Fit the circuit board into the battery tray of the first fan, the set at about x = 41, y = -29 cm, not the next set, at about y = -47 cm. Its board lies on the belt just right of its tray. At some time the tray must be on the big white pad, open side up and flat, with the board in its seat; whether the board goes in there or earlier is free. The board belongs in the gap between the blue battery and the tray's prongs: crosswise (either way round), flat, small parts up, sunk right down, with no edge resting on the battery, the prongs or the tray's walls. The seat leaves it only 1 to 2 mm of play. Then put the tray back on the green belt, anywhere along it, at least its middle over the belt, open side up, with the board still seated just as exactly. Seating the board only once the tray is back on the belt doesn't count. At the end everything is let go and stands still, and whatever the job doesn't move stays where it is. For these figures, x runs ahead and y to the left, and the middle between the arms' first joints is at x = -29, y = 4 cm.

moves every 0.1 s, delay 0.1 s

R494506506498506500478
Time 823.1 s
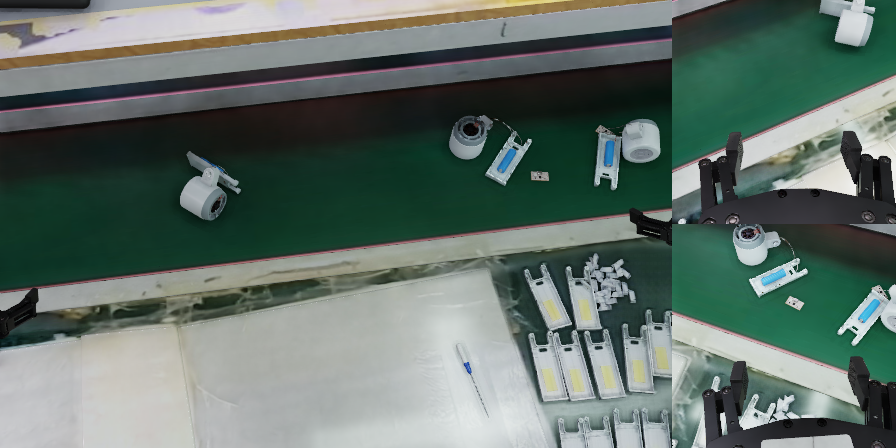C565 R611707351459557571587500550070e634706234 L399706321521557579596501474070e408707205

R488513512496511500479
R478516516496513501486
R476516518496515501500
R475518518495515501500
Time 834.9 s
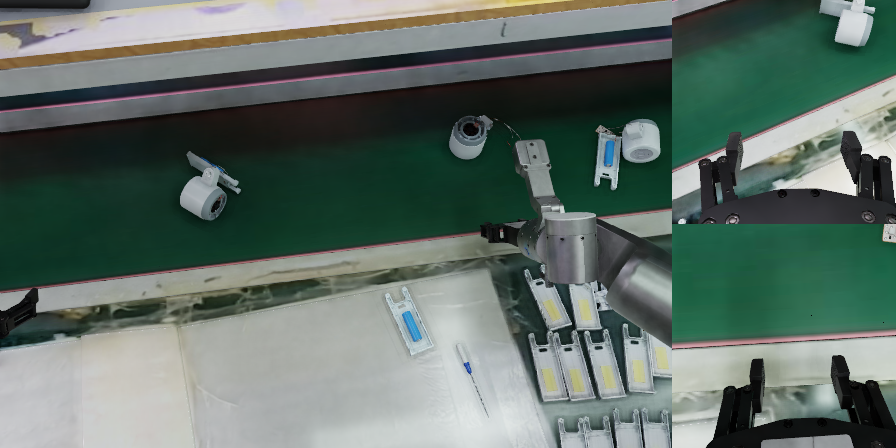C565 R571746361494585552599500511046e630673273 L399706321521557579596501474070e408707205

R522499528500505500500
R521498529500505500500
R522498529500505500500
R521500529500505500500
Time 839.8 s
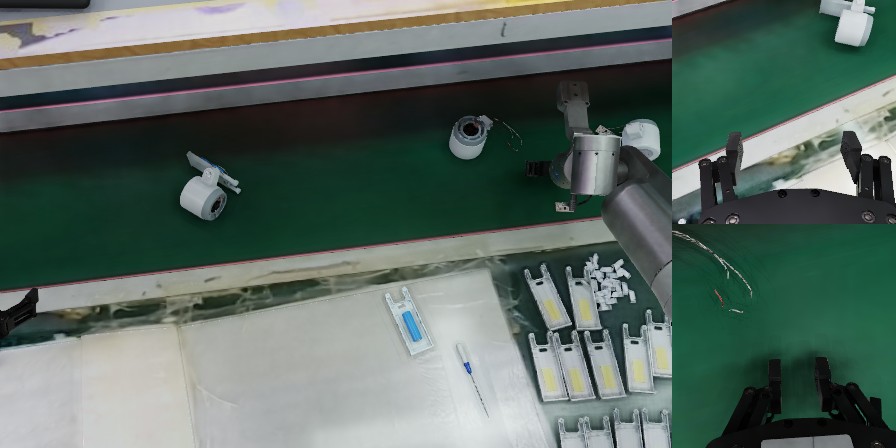C565 R592756391503587549600499495023e613678286 L399706321521557579596501474070e408707205

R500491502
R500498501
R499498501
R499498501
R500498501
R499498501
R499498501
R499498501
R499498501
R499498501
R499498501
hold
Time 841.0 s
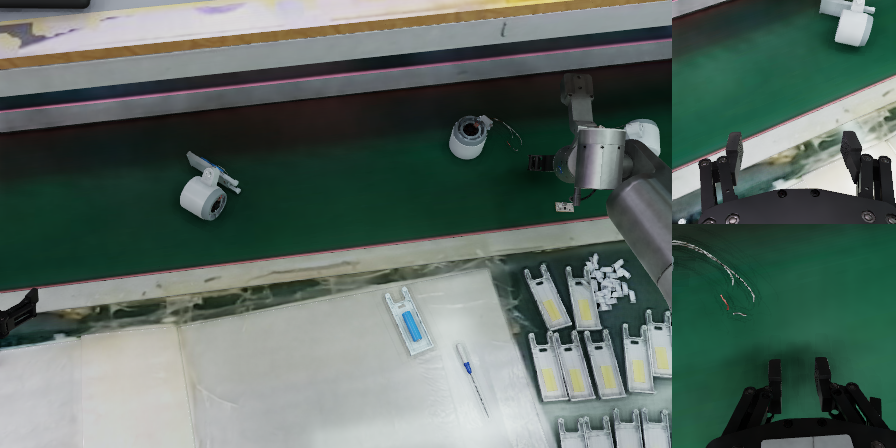C565 R592753392503587550600500494023e614677286 L399706321521557579596501474070e408707205

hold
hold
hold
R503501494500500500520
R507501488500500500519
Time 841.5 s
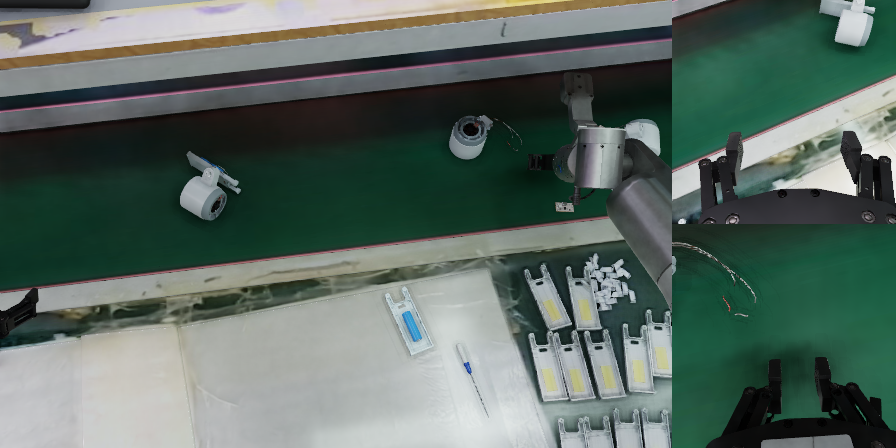C565 R591752392503587550600500495026e615677285 L399706321521557579596501474070e408707205

R512503480500500500513
R513505477
R511505481
R509504484
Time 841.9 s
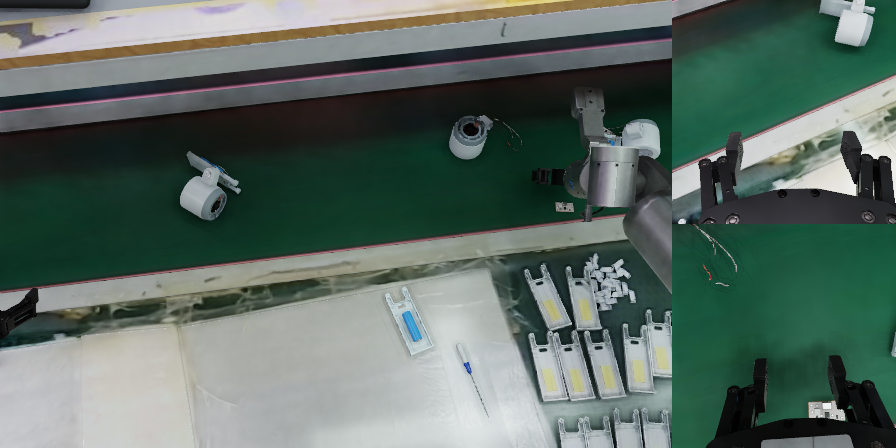C565 R595753385503586550600500495042e621676280 L399706321521557579596501474070e408707205

R507503486
R507503487
R506503490
R505503492
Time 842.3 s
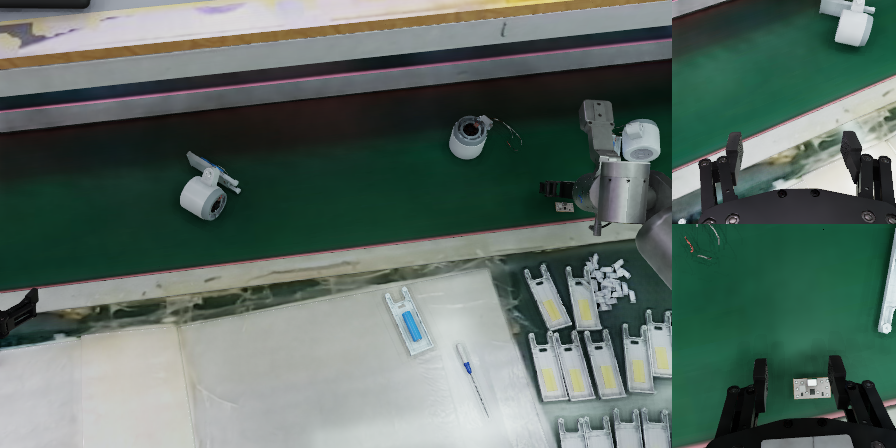C565 R598753380503586550600500495042e626676276 L399706321521557579596501474070e408707205

R505503492
R505503492
R505503492
R504502493
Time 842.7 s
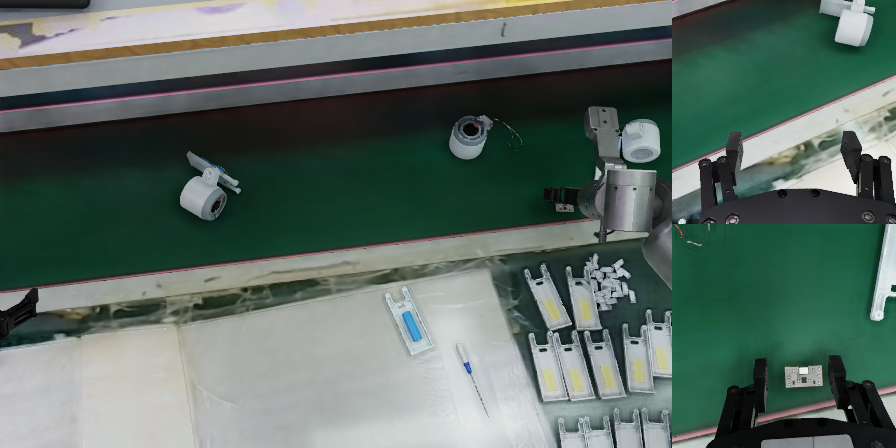C565 R599754377503586550600500495042e628676274 L399706321521557579596501474070e408707205

R503502495
R502502498
R502503498
R502502498
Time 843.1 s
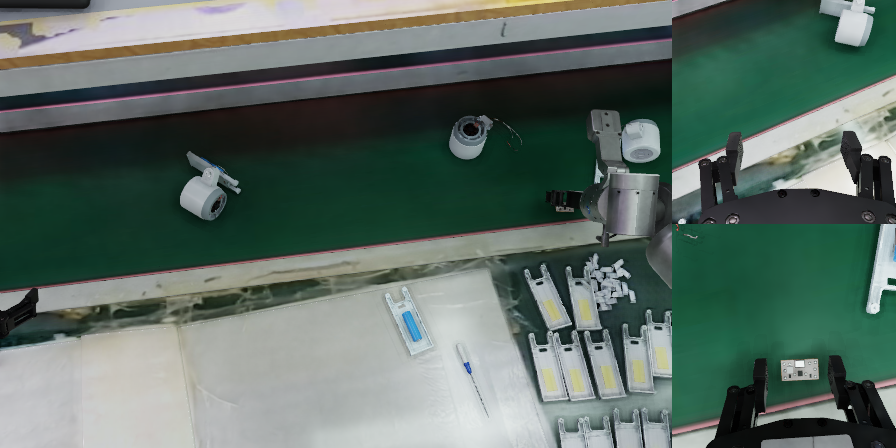C565 R600754376503586550600500495042e629676274 L399706321521557579596501474070e408707205

R502502499
R501502499
R501502499
R501502499
R501502499
R501502499
R501502499
R501501499
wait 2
R502508501
R502516503
R501517502
R500512500
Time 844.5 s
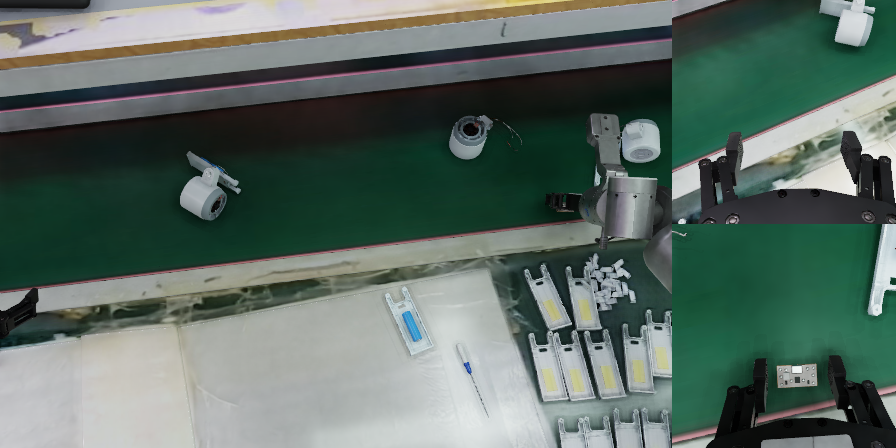C565 R600758377503586550600500495042e628677274 L399706321521557579596501474070e408707205

R500506500
R500502500
R500501500499499500480
R500501500499499500480
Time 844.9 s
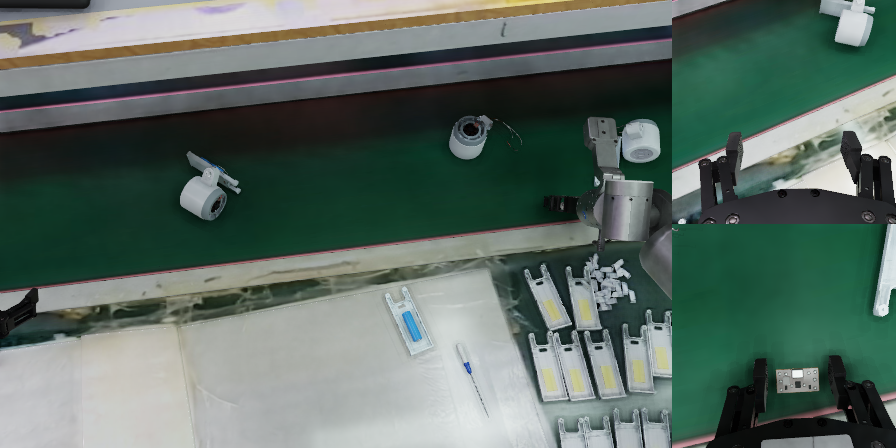C565 R601759377503586550600500495040e628678274 L399706321521557579596501474070e408707205

R498501500500500500487
R498501500500500500495
R498501499500499500495
R499501499500499500495
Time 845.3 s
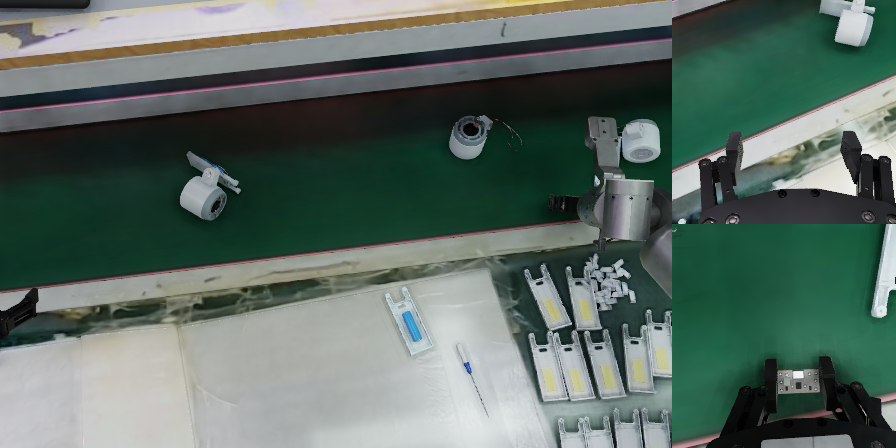C565 R601760377503586550600500495029e627678275 L399706321521557579596501474070e408707205

R499495499500500500505
R500490499
R499481501
R499475502
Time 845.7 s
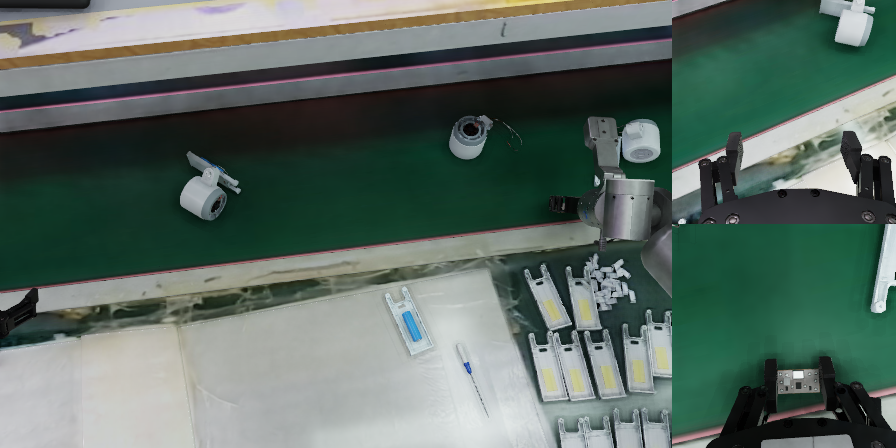C565 R600758376503587549600499495029e628677274 L399706321521557579596501474070e408707205

R499482502
R500492502
R500498501
R500498501
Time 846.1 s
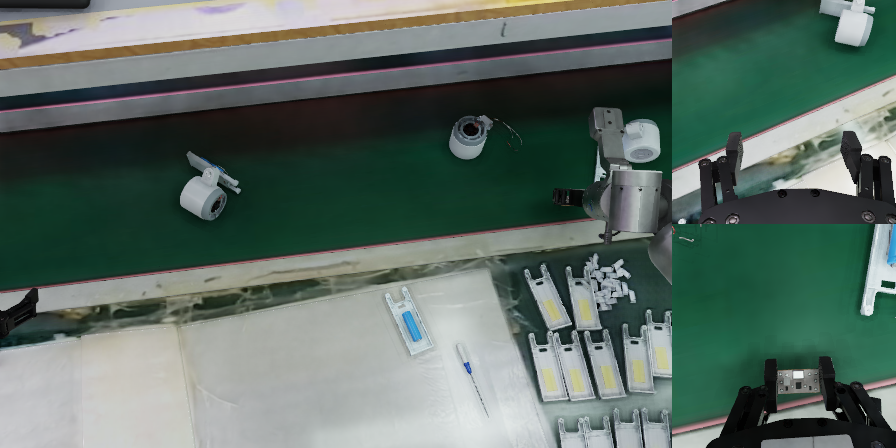C565 R600753377503587550600500495029e629675274 L399706321521557579596501474070e408707205

R500498501
R500498501
R500498501
R500498501
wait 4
R490496494
R481492488
R471492484500497501500
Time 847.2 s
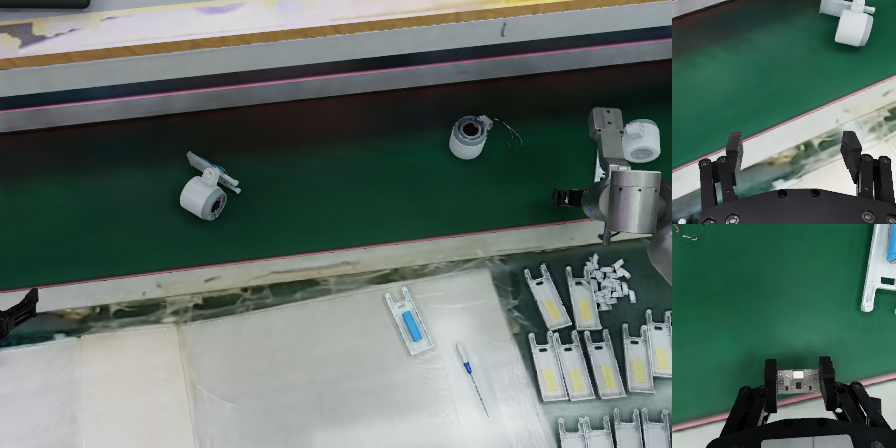C565 R599752375503587550600499494029e629675273 L399706321521557579596501474070e408707205

R468493483500495501500
R469494482500494500500
R468496482500494500500
R468498481500494500500
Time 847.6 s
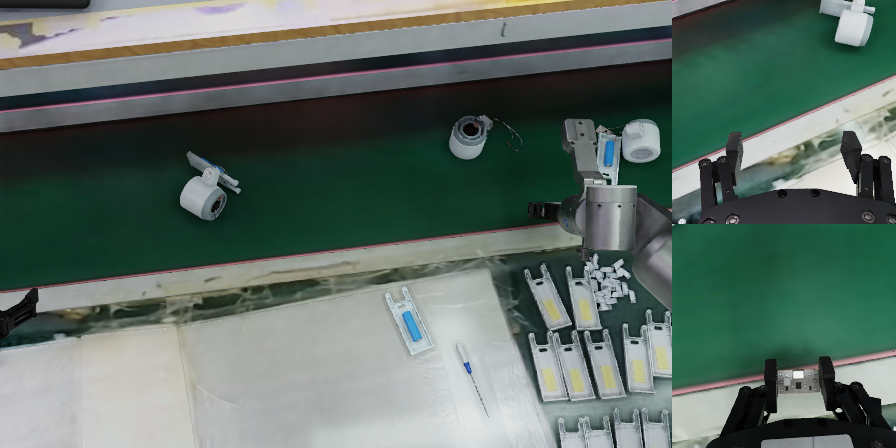C565 R587749368500587550600500501029e631675272 L399706321521557579596501474070e408707205

R467499480500494500500
R479500486499496500500e500507499
R479501486499496500500e499508499
R472501483500495500500
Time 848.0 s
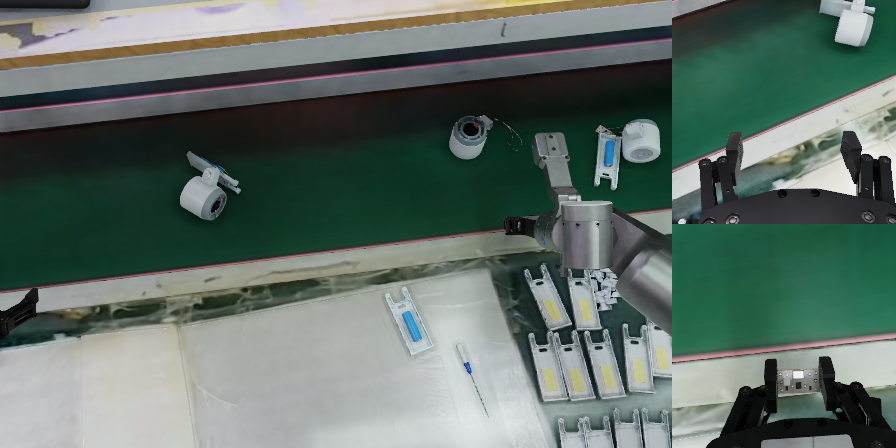C565 R577748362497587550600500507029e631675271 L399706321521557579596501474070e408707205

R464502478500493501500
R476502485499495501500
R478502485499495500500
R473501482500495499500
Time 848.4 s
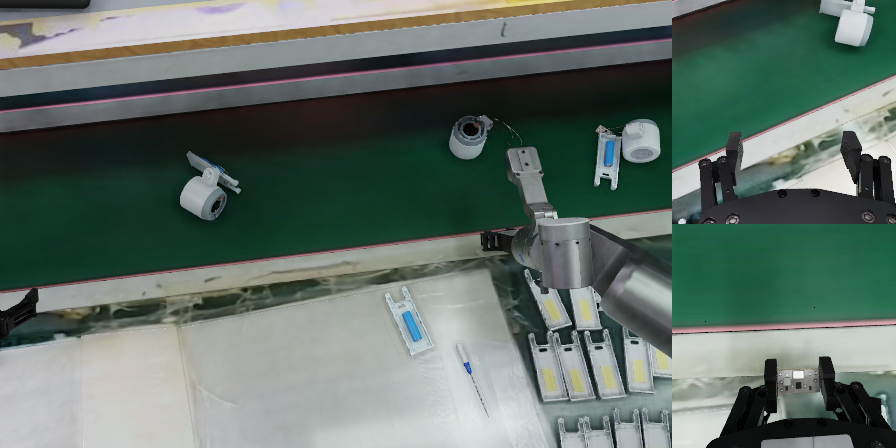C565 R567747356493586550599500514029e630677272 L399706321521557579596501474070e408707205

R465501478499493500500
R476503485499495500500
R478502486500495500500
R472502481500494500500
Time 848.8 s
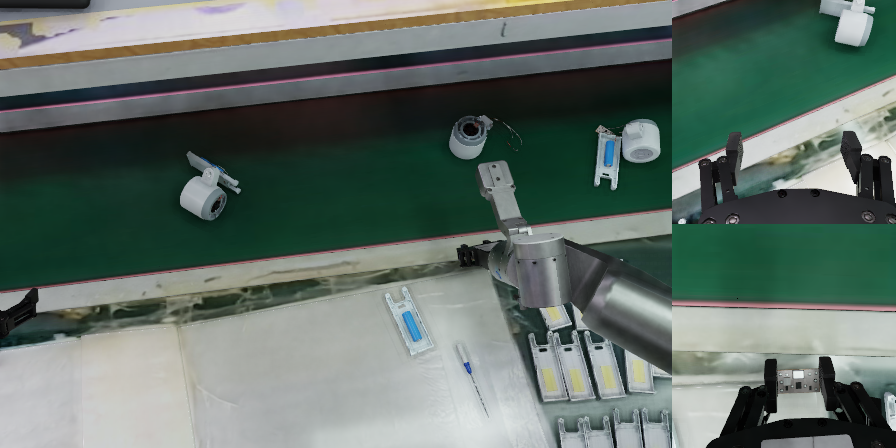C565 R556747349489586550598500521029e628678274 L399706321521557579596501474070e408707205

R465502477499493500500
R477502484499496500500e493508505
R478503485499496500500e493509505
R472503482499495500500
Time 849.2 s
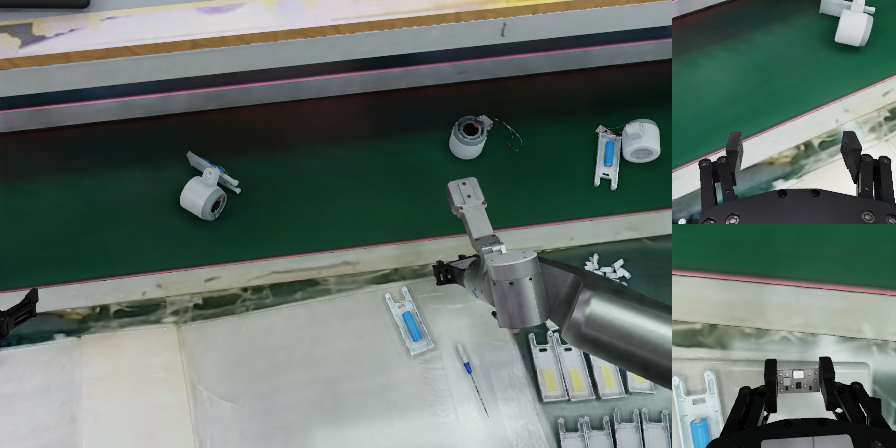C565 R547747343487586548596499527029e625680276 L399706321521557579596501474070e408707205

R467502480499494500500
R477502485500496500500
R483507487500497500500
R485510488
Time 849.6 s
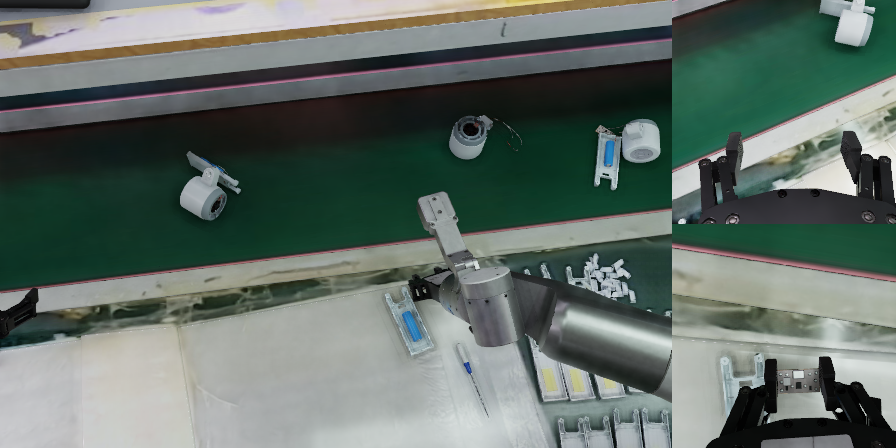C565 R537747338484586548595500533029e622682279 L399706321521557579596501474070e408707205

R485510488499497500500
R487508490499497500500
R490507491e495496506
R492506492e495494506
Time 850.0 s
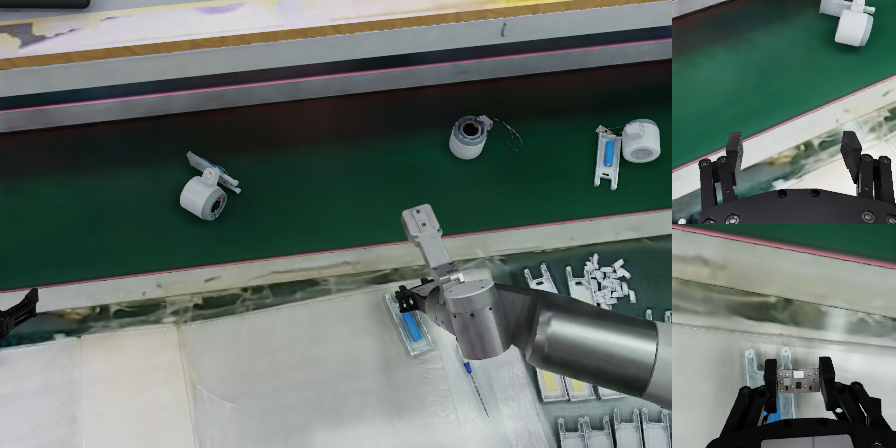C565 R532750334483587547594500535029e619683280 L399706321521557579596501474070e408707205

R493504494
R493504495500498500500
R493504494
R493505493
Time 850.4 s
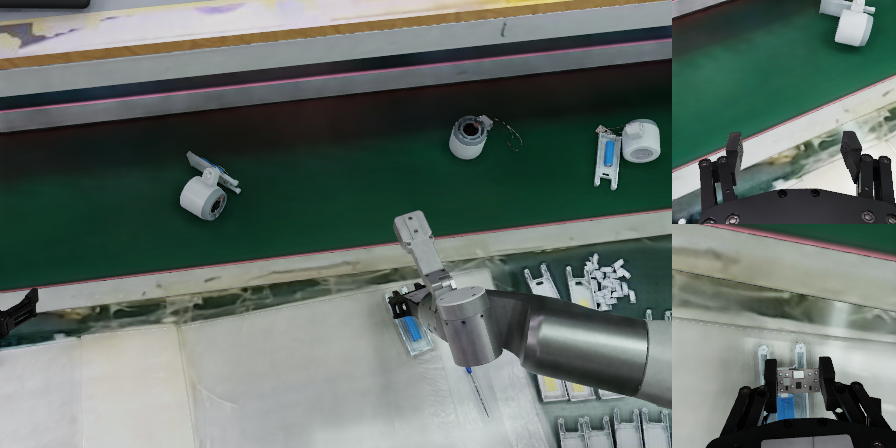C565 R530751333482586547593500536029e618682282 L399706321521557579596501474070e408707205

R495505494
R497504496e498495503
R499503497e499494503
hold
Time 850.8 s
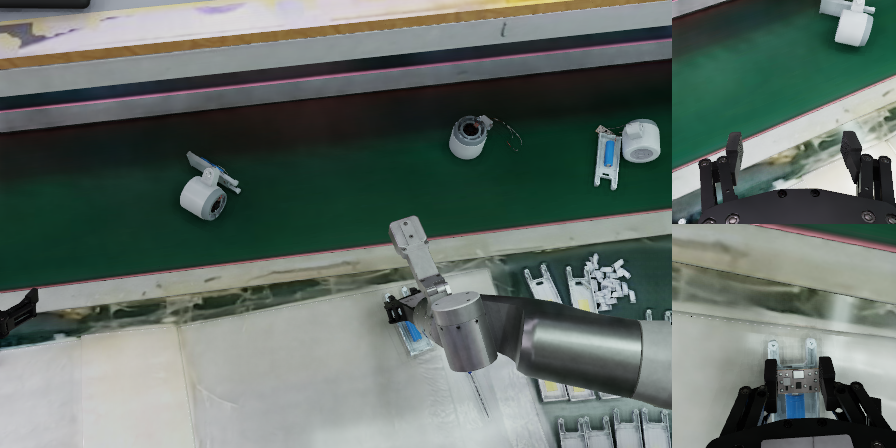C565 R529752332482586547593500536029e617682282 L399706321521557579596501474070e408707205

R499501498
R499501498
R499501498
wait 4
R499503499
R499506499
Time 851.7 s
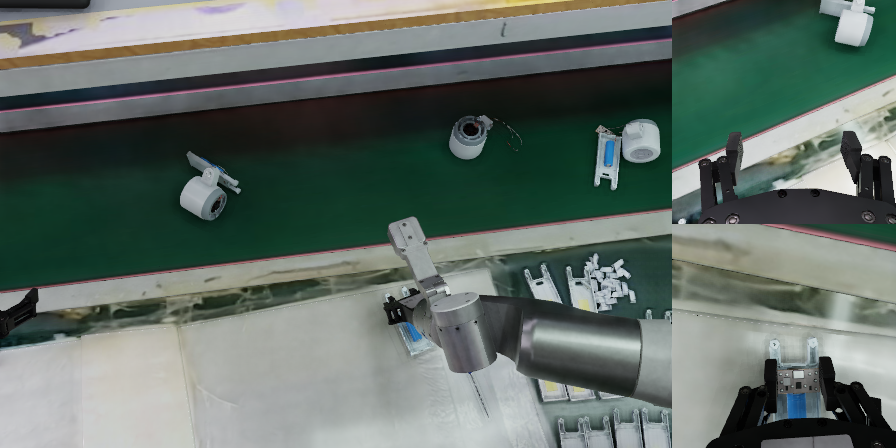C565 R529752332482586547593500536029e617682283 L399706321521557579596501474070e408707205

R500507499
R501507499
R501506499
R501505499e500496501
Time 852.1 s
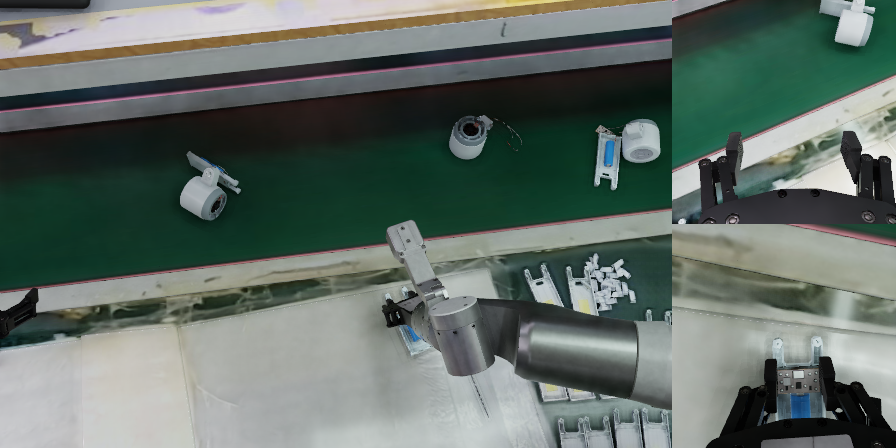C565 R528754331481586547593500537029e617682283 L399706321521557579596501474070e408707205

R501503500e500495501
R502500502
hold
hold
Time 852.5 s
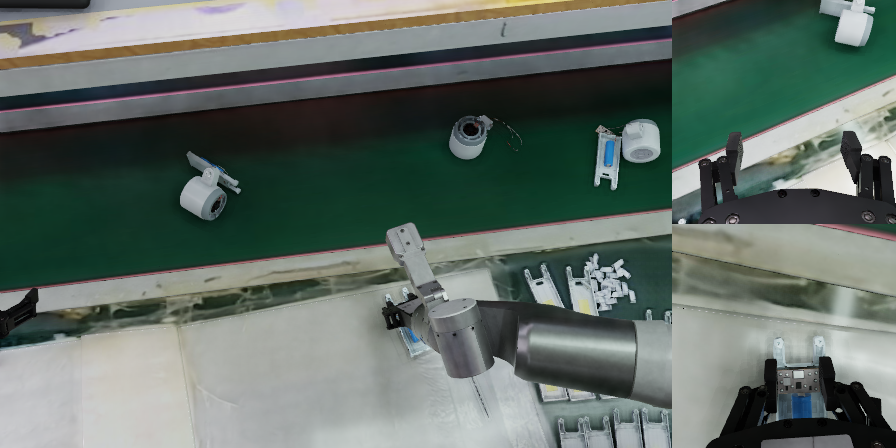C565 R528755331481586547593500537029e617681283 L399706321521557579596501474070e408707205

hold
hold
R502500501
R503500501
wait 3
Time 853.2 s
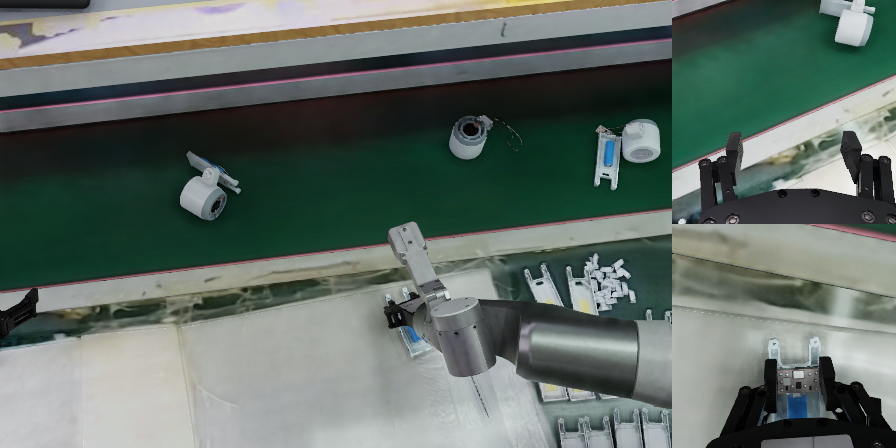C565 R529755331482587547593500536029e617681283 L399706321521557579596501474070e408707205

hold
R499500499
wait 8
R499500500500499500521
R500500500500499500521
R500500500500500500514
hold
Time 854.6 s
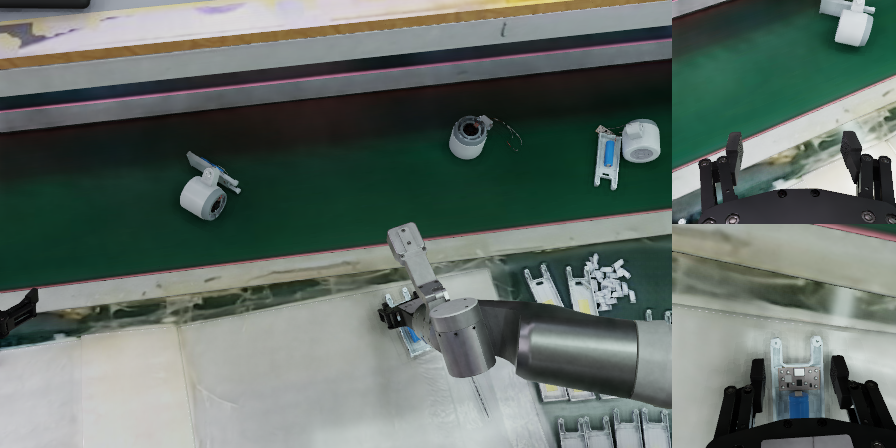C565 R529755331481586547593500537047e617681283 L399706321521557579596501474070e408707205

hold
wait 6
R501502497
R502505494
R503507492
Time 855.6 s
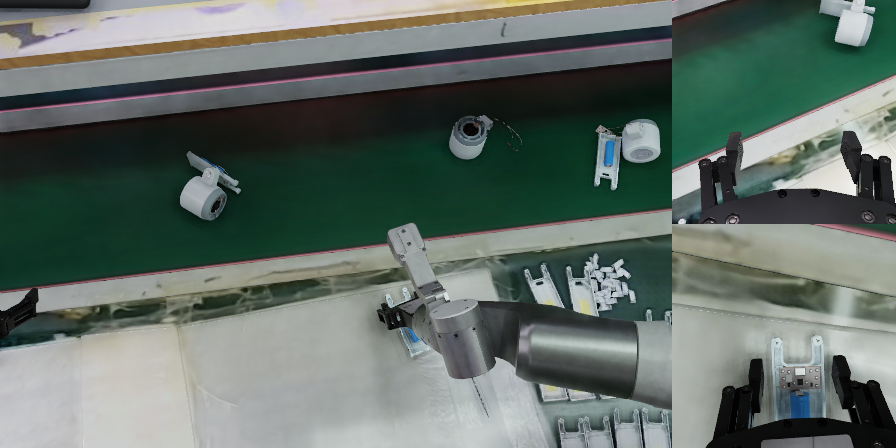C565 R529755330481586547593500537048e617681283 L399706321521557579596501474070e408707205

R504507492
R503504495499500500480
R502502498499500499480
R501501500500500500487
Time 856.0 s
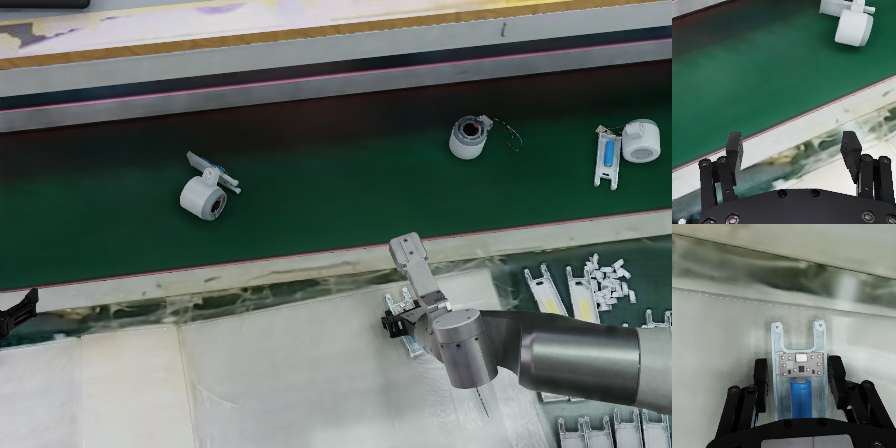C565 R530757328482587546593500537039e618682282 L399706321521557579596501474070e408707205

R501501500500500500493
R501501500500500500493
R501501500500500500493
R501495502
R501490503
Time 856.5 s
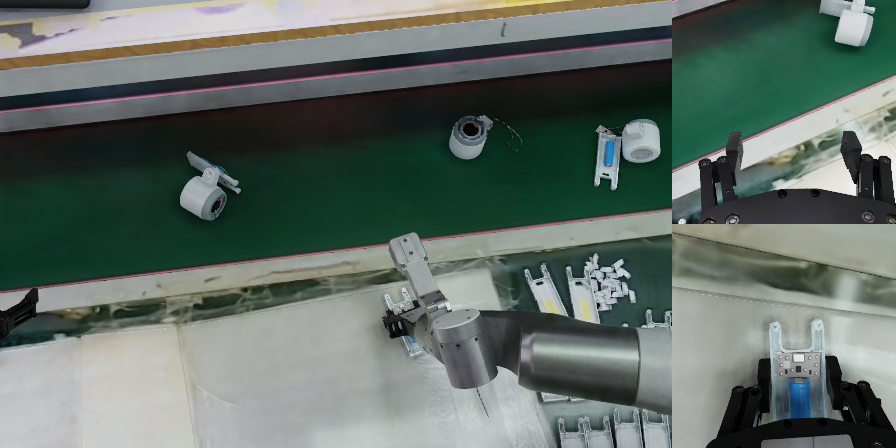C565 R530757328481587546593500537037e618681282 L399706321521557579596501474070e408707205

R500481506
R500476508e500484504
R500483507e500487503
R501493505
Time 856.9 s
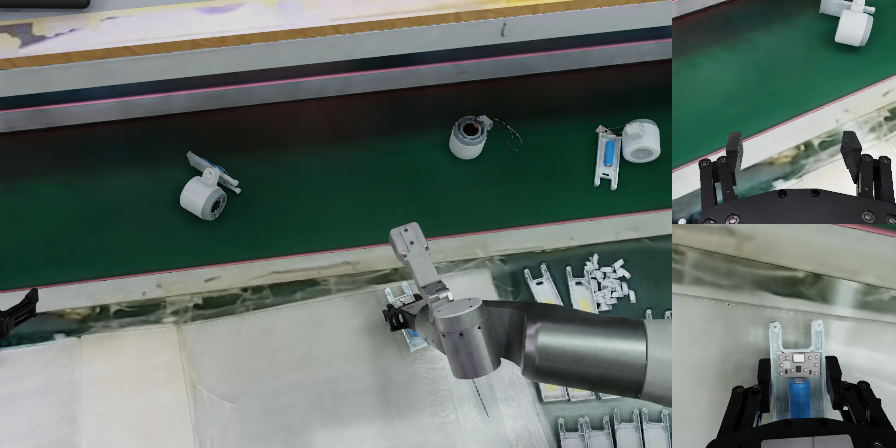C565 R529750329481587546593500537037e618678283 L399706321521557579596501474070e408707205

hold
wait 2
R500499511
R499499522
R499498532
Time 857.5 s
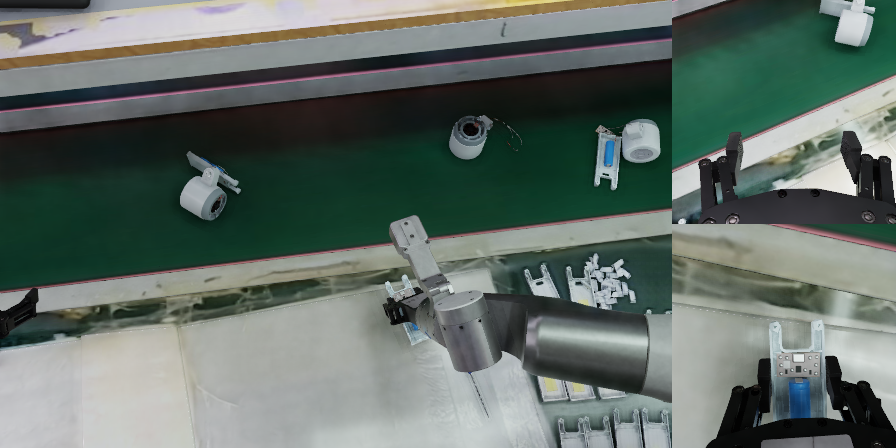C565 R529750332481587546593500537037e617677284 L399706321521557579596501474070e408707205

R497496537
R498496533
R498496533
R498497536
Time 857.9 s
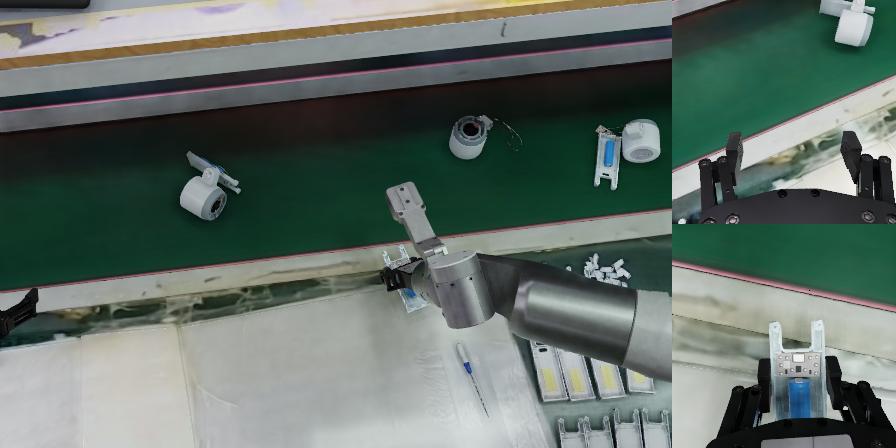C565 R528750346481587546593500538037e612676287 L399706321521557579596501474070e408707205

R498496538
R497497538
R497497538e481505509
R498496537e481506508
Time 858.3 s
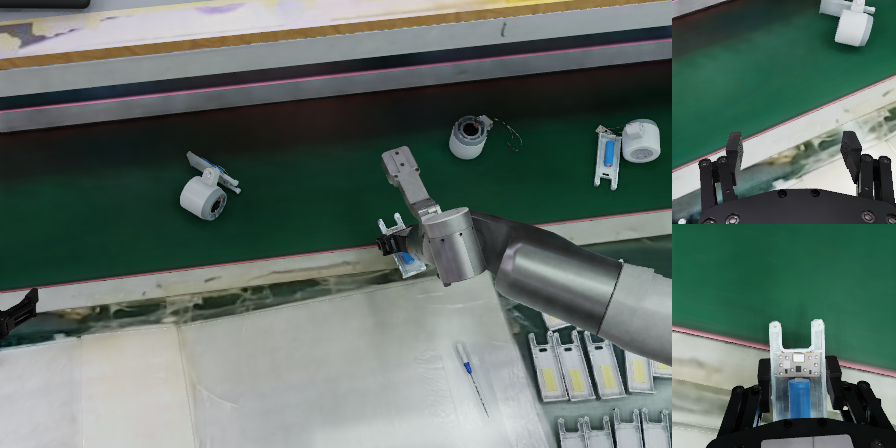C565 R527749359481587546593500538037e607676290 L399706321521557579596501474070e408707205

R497502535
R497507534
R498507531
R500505520
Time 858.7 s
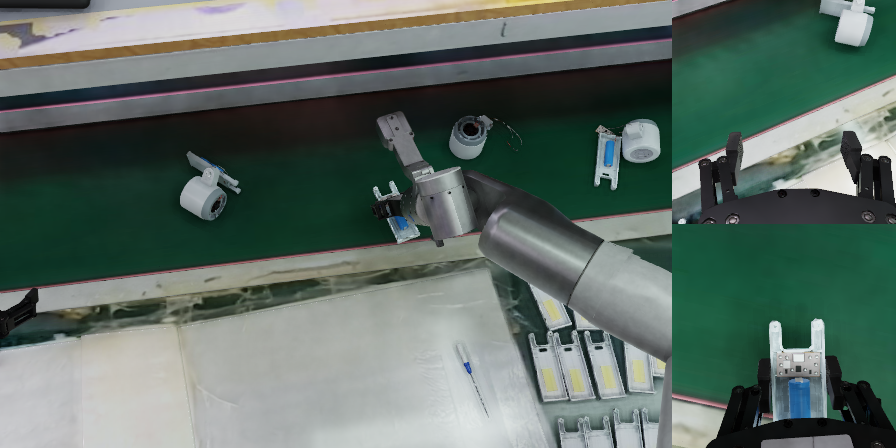C565 R525750375481587546593500537037e598677293 L399706321521557579596501474070e408707205

R501509513
R500513510
R500515507
R500513505
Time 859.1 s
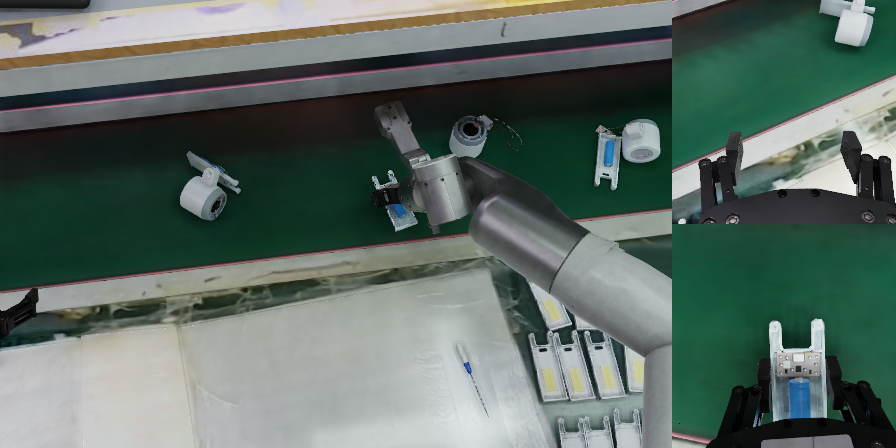C565 R525754379481586547593500537037e593678295 L399706321521557579596501474070e408707205

R500511505
R500509504
R500508503
R500508503
